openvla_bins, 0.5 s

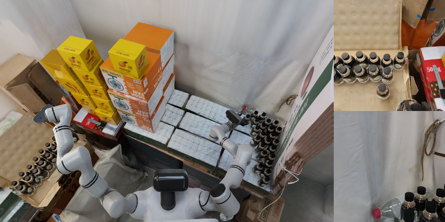R 512 48 1347, 75 -26 61, 59 67 -45, 58. L -538 112 1091, -31 32 90, 48 -76 44, 24. Camera 1303, -2 -54 -84

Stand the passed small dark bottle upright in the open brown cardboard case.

132 128 134 128 128 128 231 114 126 137 128 128 128 2
